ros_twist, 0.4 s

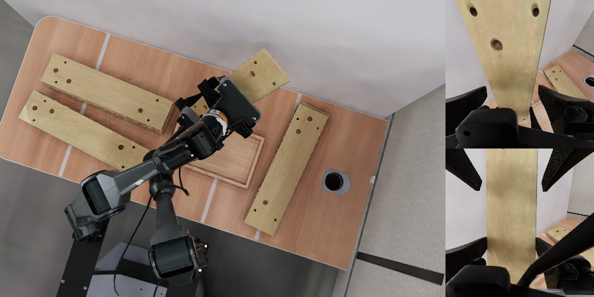R 396 -94 216, 89 -38 -26, -44 -86 -27, 91. L 416 -135 307, 68 -14 -72, -43 -87 -25, 99. Camera 137 -197 1521, 12 4 -99, 33 -94 0

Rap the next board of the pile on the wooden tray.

right_twist: {linear: {x: 0.000, y: 0.000, z: 0.000}, angular: {x: -0.01, y: 0.00, z: 0.01}}
right_gripper: {position: 0.051}
left_twist: {linear: {x: 0.020, y: -0.010, z: -0.013}, angular: {x: 0.00, y: -0.01, z: 0.00}}
left_gripper: {position: 0.100}
